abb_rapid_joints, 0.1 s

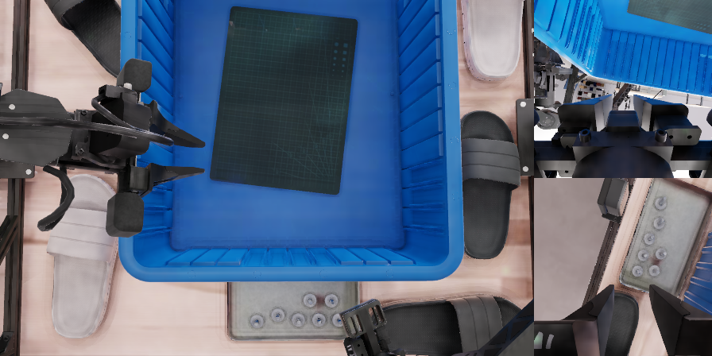R joints 46 123 116 -69 8 26, -321 -117 148, -6 25 -97, 94 33 3, 31. L joints -11 66 57 -19 -5 -14, -57 89 279, -8 -87 -48, 98 0 -17, 27. Camera -118 -7 861, 6 2 -100, 0 -100 -2
T_ROB_R: MoveAbsJ [46.5,123.4,115.7,-69.5,8.5,25.8], vmax, fine, tool0;
T_ROB_R: g_MoveTo 31.1;
T_ROB_L: MoveAbsJ [-10.8,66.2,56.6,-19.5,-4.5,-14.0], vmax, fine, tool0;
T_ROB_L: g_MoveTo 27.2;

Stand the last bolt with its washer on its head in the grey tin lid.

T_ROB_R: MoveAbsJ [50.6,112.7,107.5,-65.1,10.9,25.0], vmax, fine, tool0;
T_ROB_R: g_MoveTo 32.3;
T_ROB_L: g_MoveTo 28.1;
